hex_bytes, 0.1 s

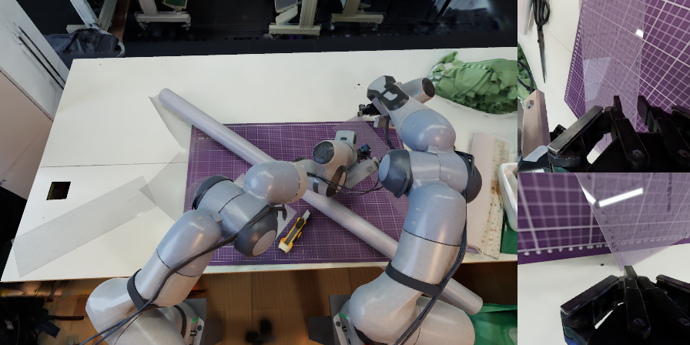R 446 1034 809, -34 87 36, -94 -31 -14, 0. L 401 998 558, 61 72 33, -63 70 -34, 28. Camera 1056, 0 89 45, 100 0 0

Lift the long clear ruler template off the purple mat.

7ED806819800800800FFF800800800800800800AE4
